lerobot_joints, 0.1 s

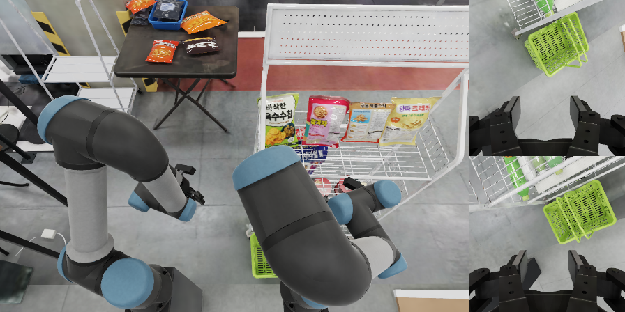R joints -249 -105 153 -126 -76 -44, 250 -366 910, 14 27 -95, -42 -85 -31, 42. L joints -202 -57 144 -180 -117 4, 346 132 798, -13 -45 -89, -41 -79 46, 49. Camera -81 -33 1853, 52 1 -85, 0 -100 -1
{"right_j1.pos": -248.7, "right_j2.pos": -104.6, "right_j3.pos": 153.3, "right_j4.pos": -126.5, "right_j5.pos": -76.4, "right_j6.pos": -44.0, "right_grip.pos": 50, "left_j1.pos": -201.9, "left_j2.pos": -56.5, "left_j3.pos": 143.6, "left_j4.pos": -180.1, "left_j5.pos": -117.3, "left_j6.pos": 3.6, "left_grip.pos": 58}

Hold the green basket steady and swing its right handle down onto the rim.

{"right_j1.pos": -249.6, "right_j2.pos": -101.3, "right_j3.pos": 154.3, "right_j4.pos": -129.7, "right_j5.pos": -76.2, "right_j6.pos": -45.2, "right_grip.pos": 50, "left_j1.pos": -202.4, "left_j2.pos": -52.6, "left_j3.pos": 142.9, "left_j4.pos": -183.3, "left_j5.pos": -118.0, "left_j6.pos": 2.1, "left_grip.pos": 59}
